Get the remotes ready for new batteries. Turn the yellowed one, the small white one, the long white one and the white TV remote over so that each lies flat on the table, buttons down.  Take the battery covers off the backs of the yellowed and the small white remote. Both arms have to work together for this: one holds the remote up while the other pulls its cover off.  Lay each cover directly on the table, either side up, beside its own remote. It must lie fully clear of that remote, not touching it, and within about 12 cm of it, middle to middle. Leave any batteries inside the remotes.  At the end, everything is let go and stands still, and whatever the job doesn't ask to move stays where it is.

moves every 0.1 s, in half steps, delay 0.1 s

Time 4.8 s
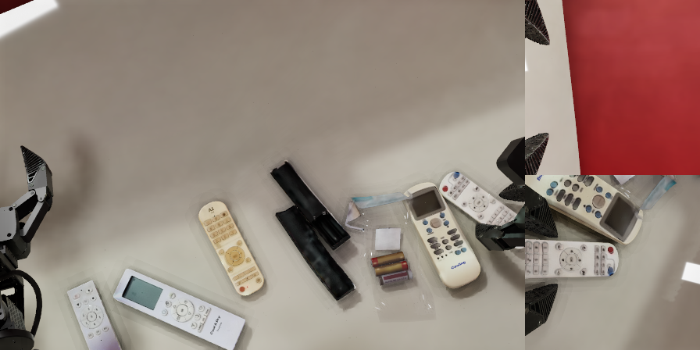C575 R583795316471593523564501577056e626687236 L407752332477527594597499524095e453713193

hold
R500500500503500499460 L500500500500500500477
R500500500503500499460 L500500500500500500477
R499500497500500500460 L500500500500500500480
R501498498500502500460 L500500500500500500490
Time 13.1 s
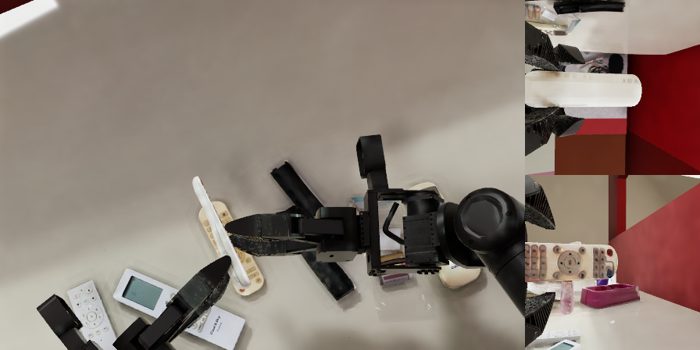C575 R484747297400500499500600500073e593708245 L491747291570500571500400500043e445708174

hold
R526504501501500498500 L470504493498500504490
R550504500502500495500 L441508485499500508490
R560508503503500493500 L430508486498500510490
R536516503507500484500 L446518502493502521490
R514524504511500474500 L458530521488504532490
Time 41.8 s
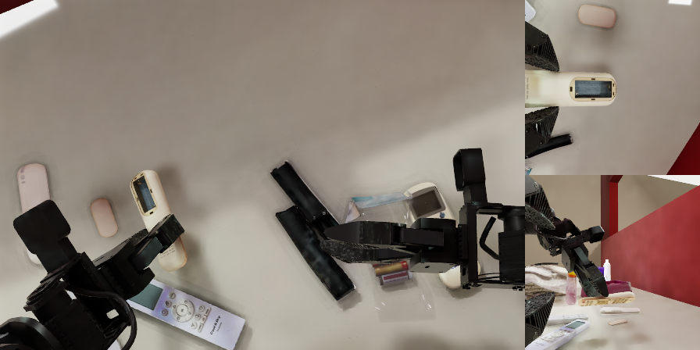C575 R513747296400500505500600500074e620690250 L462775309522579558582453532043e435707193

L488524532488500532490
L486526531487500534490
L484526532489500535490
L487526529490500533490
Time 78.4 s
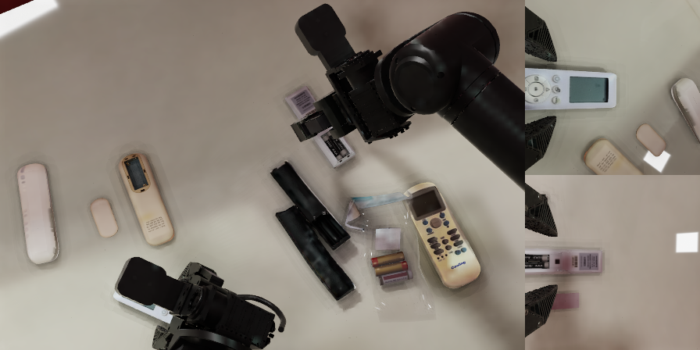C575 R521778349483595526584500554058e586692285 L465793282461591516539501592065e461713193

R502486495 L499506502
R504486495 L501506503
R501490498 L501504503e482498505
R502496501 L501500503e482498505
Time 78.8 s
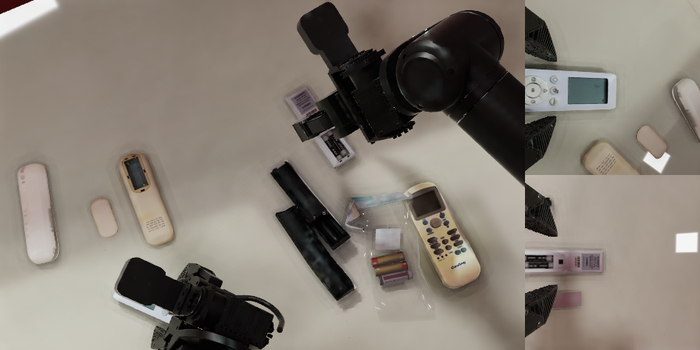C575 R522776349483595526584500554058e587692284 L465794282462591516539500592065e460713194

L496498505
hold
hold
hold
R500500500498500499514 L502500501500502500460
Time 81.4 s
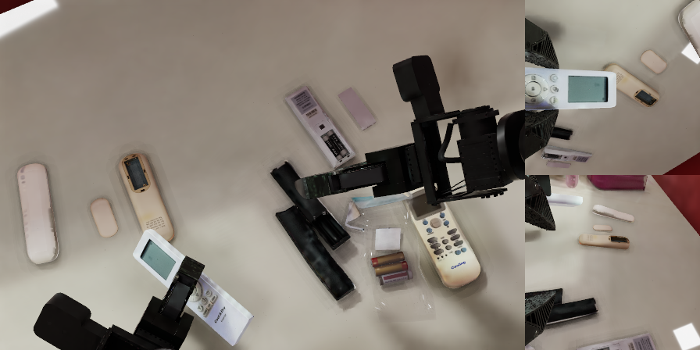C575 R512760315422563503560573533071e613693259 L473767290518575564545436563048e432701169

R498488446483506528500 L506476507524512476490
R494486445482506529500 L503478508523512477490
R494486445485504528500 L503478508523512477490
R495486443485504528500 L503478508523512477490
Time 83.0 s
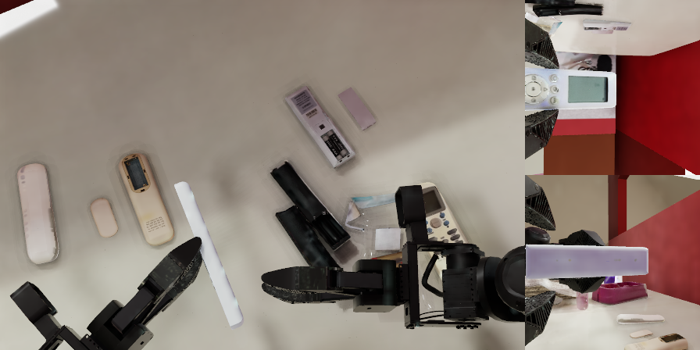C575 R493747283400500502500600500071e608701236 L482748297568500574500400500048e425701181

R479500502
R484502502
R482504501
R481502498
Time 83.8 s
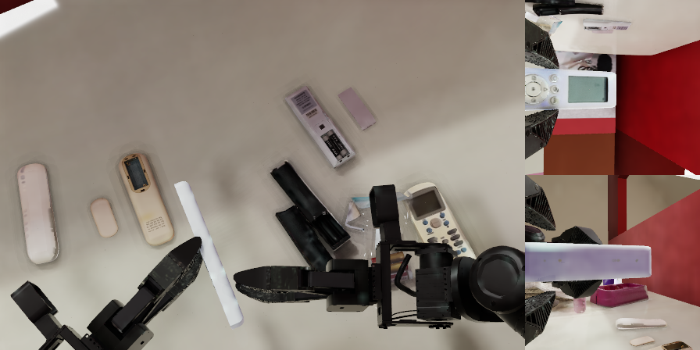C575 R486747283400500502500600500071e603704236 L482747297568500574500400500048e425701181

R491502500
R496502500
hold
hold
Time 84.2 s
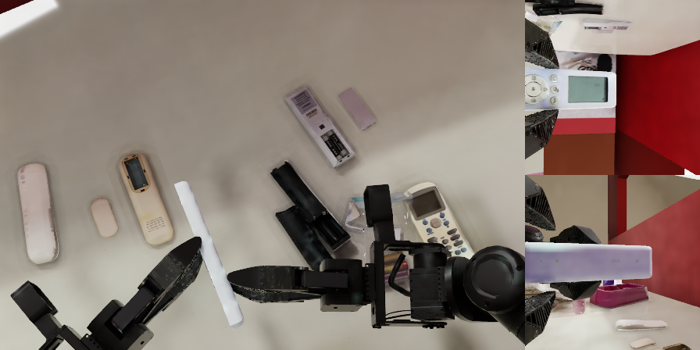C575 R485747283400500502500600500071e602704236 L482747297568500574500400500048e425701181

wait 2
R502502501500500500460
R504504502500500500460
R502502501500500500460
R502500501500500500460
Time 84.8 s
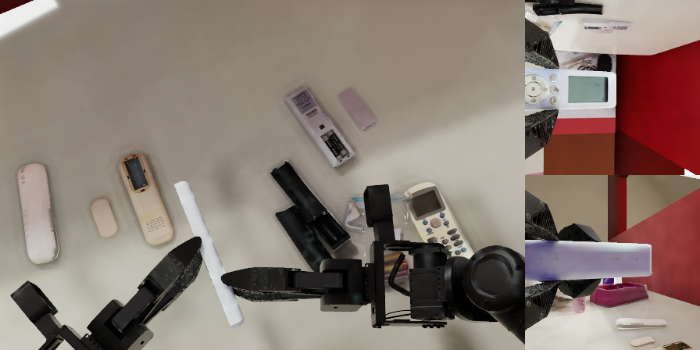C575 R485747283400500502500600500047e602704236 L482747297568500574500400500048e425701181

R502500501500500500460
R502500501500500500460
hold
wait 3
L500500500500500500527
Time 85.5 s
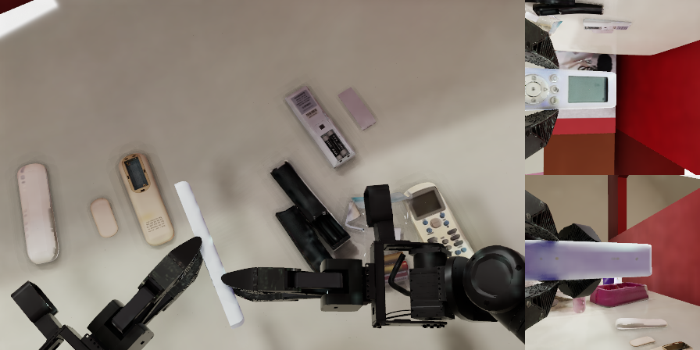C575 R485747283400500501500600500047e602704236 L482747297568500574500400500048e425701181

L500500500500500500527
L500500500500500500524
L500500500499500502511
hold
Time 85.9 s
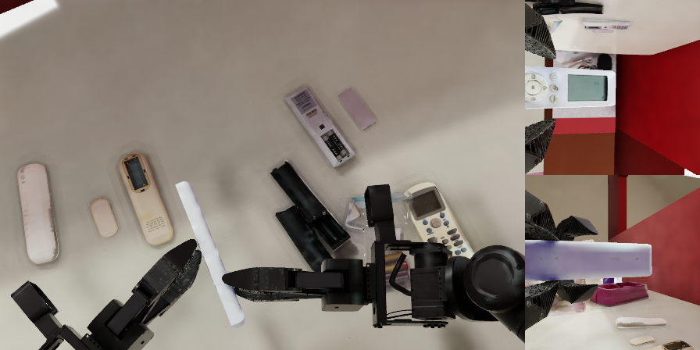C575 R485748283400500501500600500047e603704237 L482747297568500574500400500073e425701181

hold
L498504499
hold
R525502513501500498490 L488502488
R551504527502500495490 L477502477
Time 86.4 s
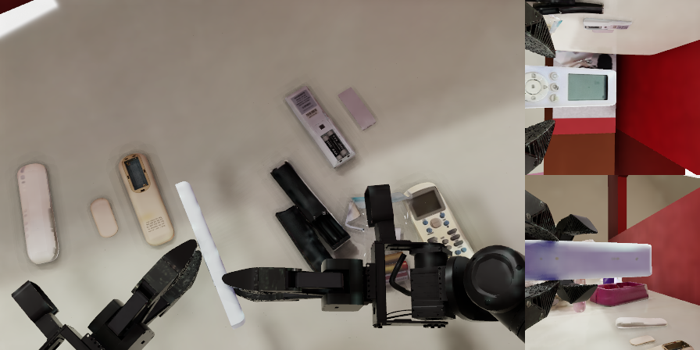C575 R486747283400500501500600500047e604704237 L481747297568500574500400500073e425700180

R569510537503500493490 L473500473
R543508521 L486498483
R536516527507498485490 L485498480
R542520538512496477490 L478496471
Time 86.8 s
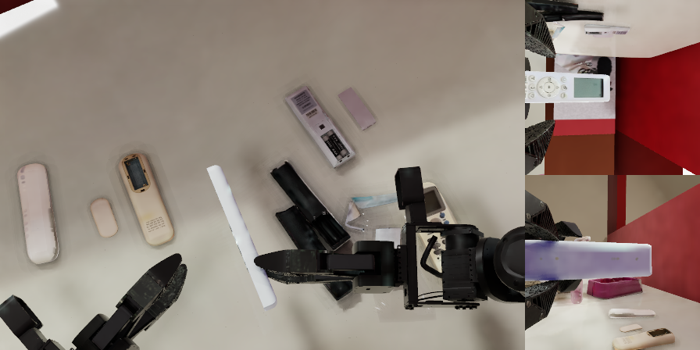C575 R496750289400507501507600502047e609701241 L477747292568500574500400500073e422698177

R541516545513498480490 L477500472
R539518541514498478490 L476500470
R542524543514498473490 L472498465
R536516538513498480490 L477500472
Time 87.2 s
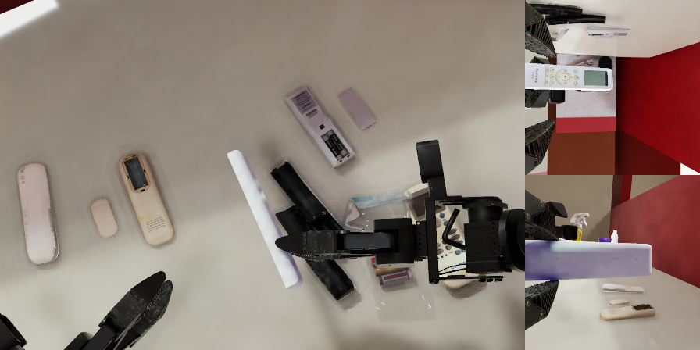C575 R505755298403524501524596512047e613697245 L471747286567500574501400500073e420695174

R536516538513498480490 L492500488
R542524543514496473490 L501498498
R535516540512498479490
R534514541513498480490
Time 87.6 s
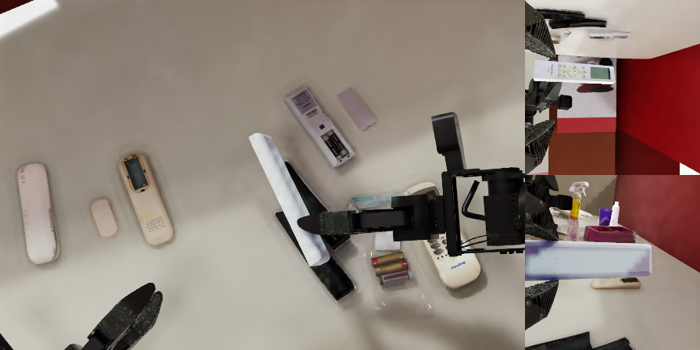C575 R512759306408539502538590520047e616694249 L470748284567501574501400500073e419694173

R540522544516496474490
R533514539513498480490
R533514539511498481490
R544524544514498473490
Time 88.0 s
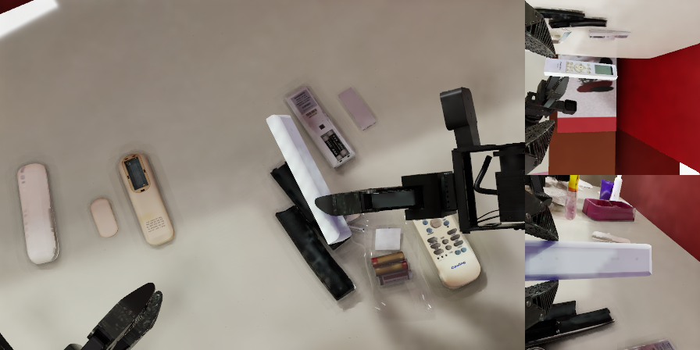C575 R519763312415552504551581528047e618692253 L470747285568501574501400500073e418694173

R534516541513498480490e500496515
R533514539511498481490e498498514
R539520546513498475490
R534516541513498480490
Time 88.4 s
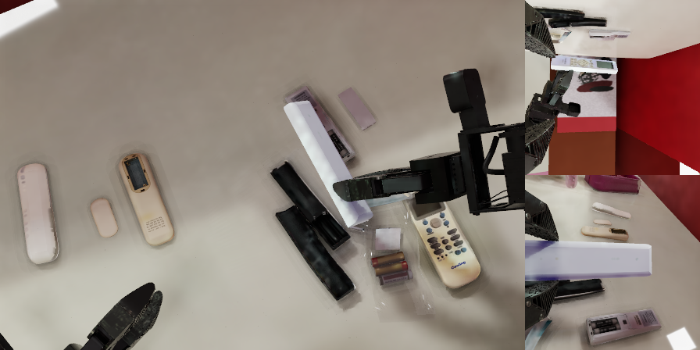C575 R528768321425566509564568536047e618691257 L470747285568500574500400500073e419694173

R533516539512498479490
R542526543514498473490
R533516539512498479490
R534516537512498479490
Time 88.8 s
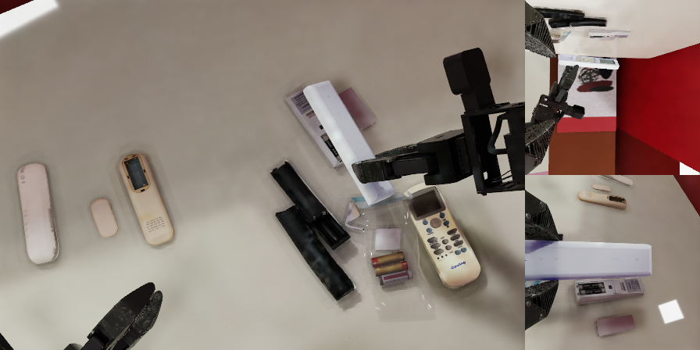C575 R535772329436576514573554542047e618689261 L470747285568500574500400500073e419694173

R543524546514498473490
R536518538511498481490
R534516537511498481490
R545524546514498473490
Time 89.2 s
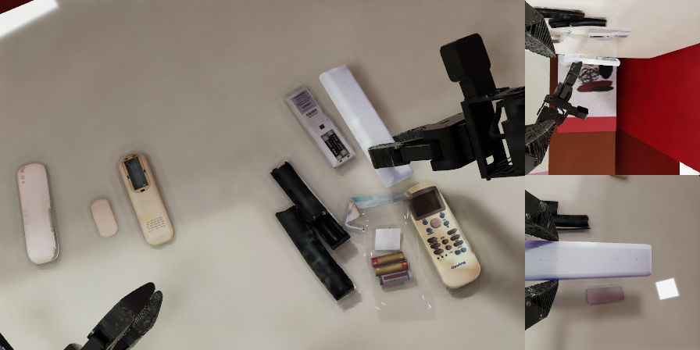C575 R542776337449583520580538547047e617688264 L470747285568500574500400500073e419694173

R534518537512498479490
R533516539512498479490
R543524546514498473490
R532516536511498481490
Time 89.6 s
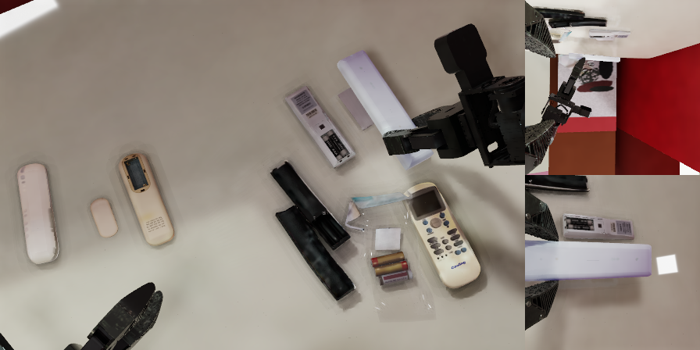C575 R551781346464589528584518551047e615688267 L470747285568500574500400500073e419694173

R527520532510498483490
R534530537512498479490
R529528533511498481490
R513528519505500489490
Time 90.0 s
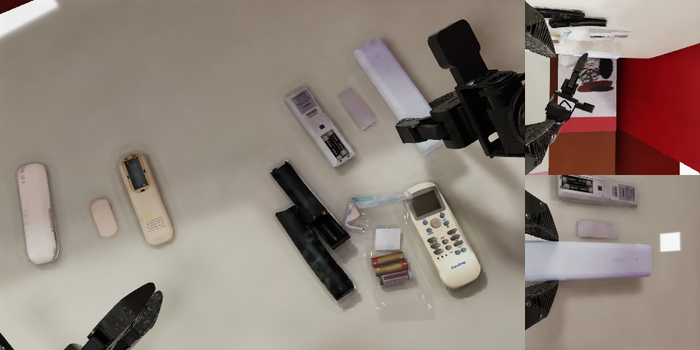C575 R557786352475591534585503553047e612689270 L470747285568500574500400500073e419694173

R505530509
R501528503
R504522502501498498490
R504516502
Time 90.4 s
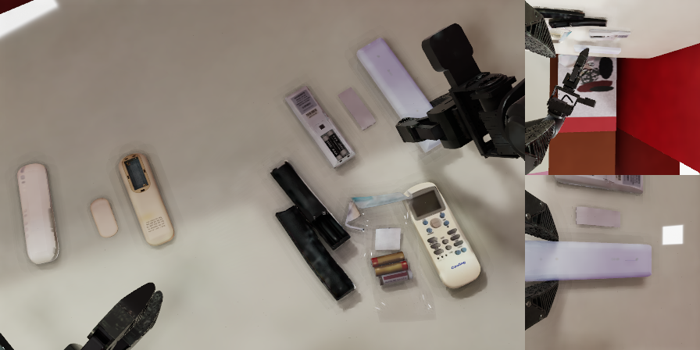C575 R558791353477591535585501553047e610690271 L470747285568500574500400500073e419694173

R502516501
R501516503
R500516500
R502512501
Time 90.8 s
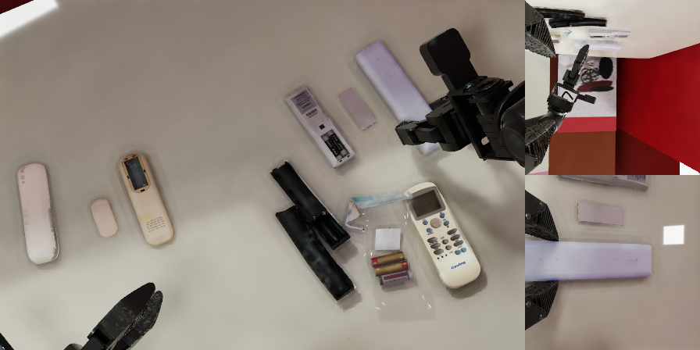C575 R558794353477591535584501554047e609691271 L470747285568500574500400500073e419694173

R502510501
R502506501
R503506499
R503504499
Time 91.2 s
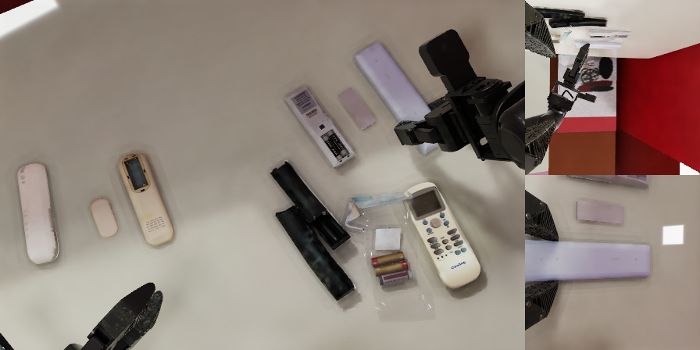C575 R558795354477591535584501554047e608691271 L470747285568500574500400500073e419694173

R503504497
R503504497e497508492
R503504497e496508494
R502504496
R502504495
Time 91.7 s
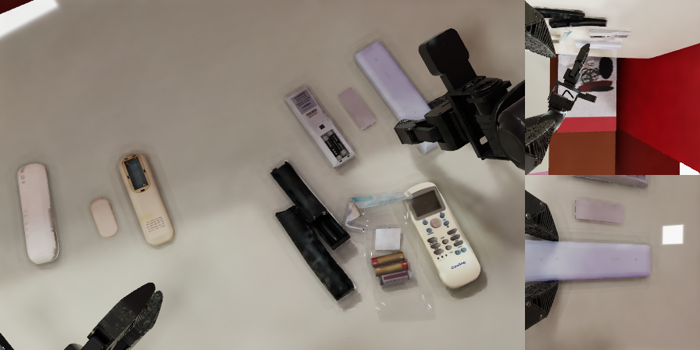C575 R558795354477591535584501554047e607692271 L470747285568500574500400500073e419694173

R502504495
R502504496
R502504496
R502504496
R502504496
R502506496500500500520
R502506496500500500521
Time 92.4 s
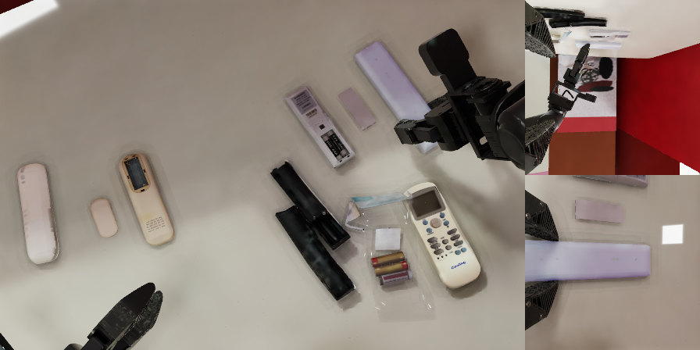C575 R558795354477591536584500554048e607692271 L470747285568500574500400500073e419694173

R502508495498500499518
R498502504500500500508
R497500507
R497498507
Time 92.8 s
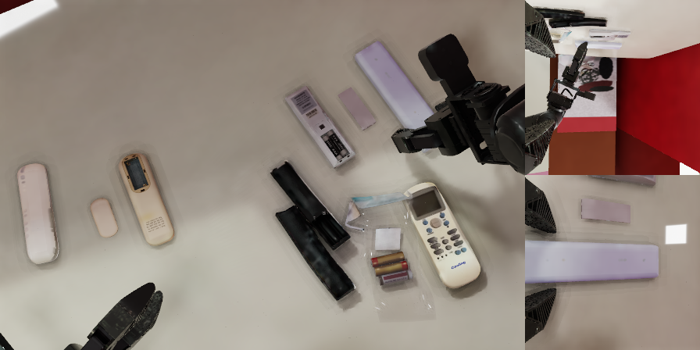C575 R558797352478591534584501554066e608692270 L470747285568500574500400500073e419694173

R500454504
R502412501
R516388494
R527390475
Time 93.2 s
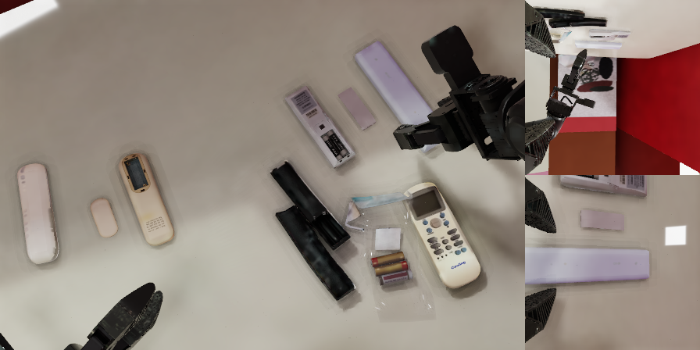C575 R559783350477591534585501553066e612689269 L470747285568500574500400500073e419694173

R523436482
R512478499
R504498502
R500494504
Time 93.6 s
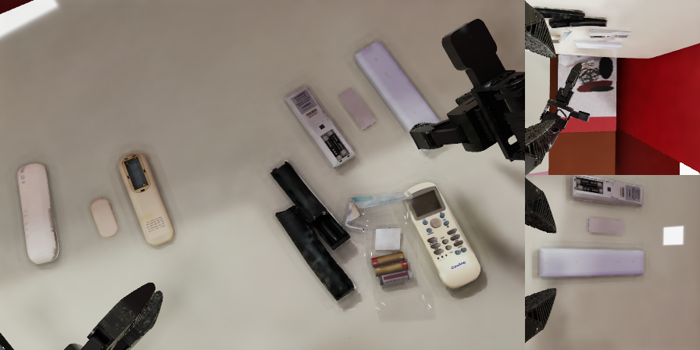C575 R562776347478591534584501554066e618686266 L470747285568500574500400500073e419694173

R499494506
R499494506
R499494506
R500496504
hold
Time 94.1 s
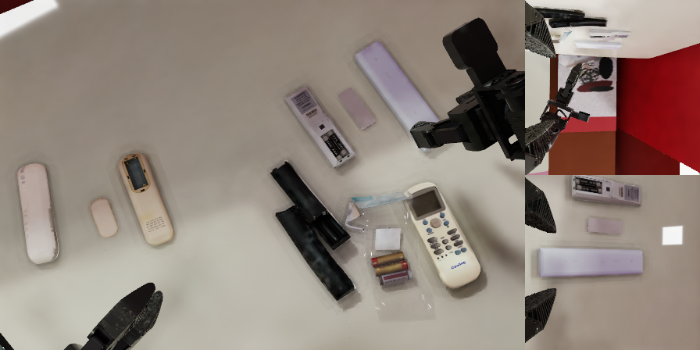C575 R562776348477591535584501554066e618686266 L470747285568500574500400500073e419694173

hold
hold
hold
hold
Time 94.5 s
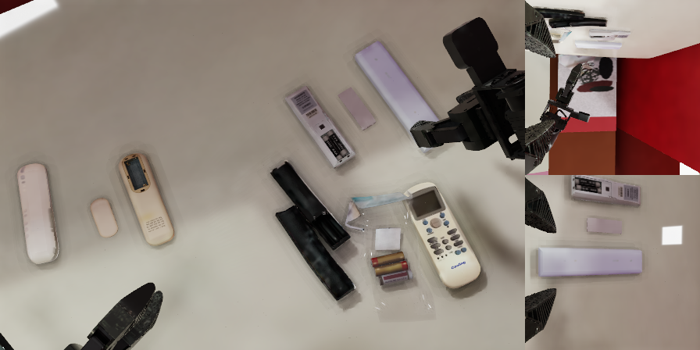C575 R562775348477591535584501554066e618686266 L470747285568500574500400500073e419694173

hold
hold
hold
hold
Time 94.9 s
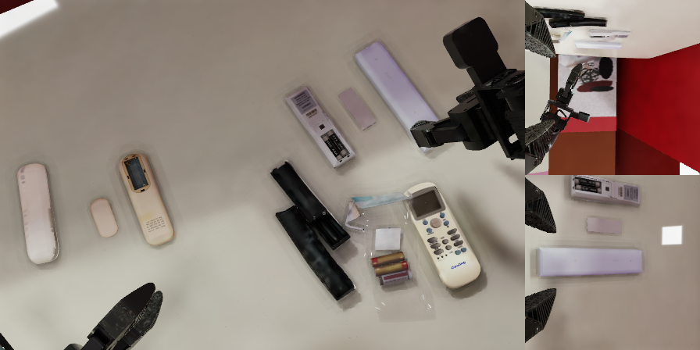C575 R562775348477591535584501554066e618686266 L470747285568500574500400500073e419694173

hold
hold
hold
hold
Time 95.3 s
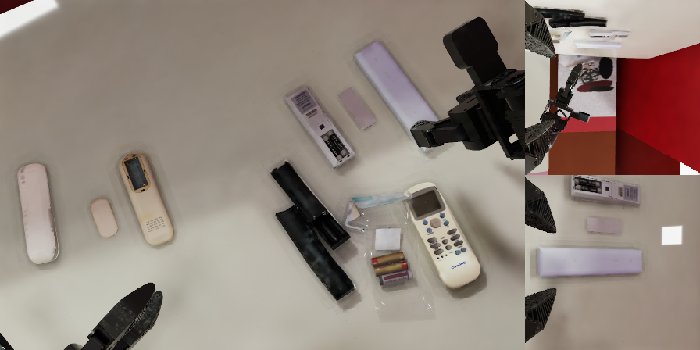C575 R562775348477591535584501554066e618686266 L470747285568500574500400500073e419694173

hold
hold
hold
hold
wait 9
done
